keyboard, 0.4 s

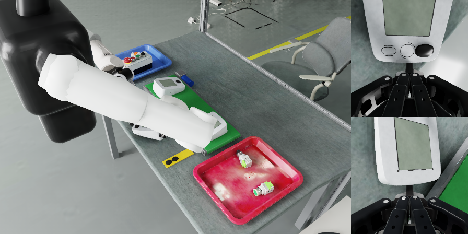R -37 828 803, -2 91 42, 26 -40 88, 0. L -183 844 851, 6 98 -21, -27 -19 -94, 0. Camera 870, 0 69 72, 100 0 0

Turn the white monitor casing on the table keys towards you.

R> d4 r1 w12 i6 q13 l3 L> a1 s19 k5 q13 j1
